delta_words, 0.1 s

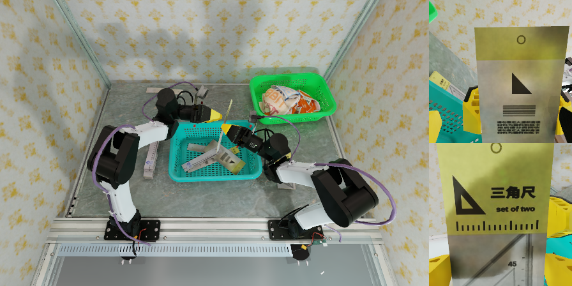R 42 613 414, -86 -18 48, 14 81 57, 73. L 14 609 458, 99 -3 -15, -11 -82 -56, 92. Camera 855, 0 87 50, 100 0 0

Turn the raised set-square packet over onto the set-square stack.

R right 17 down 20 near 4 tipnear 8 cw 2 tipright 12 close 5 L left 32 down 2 away 1 cw 1 open 1
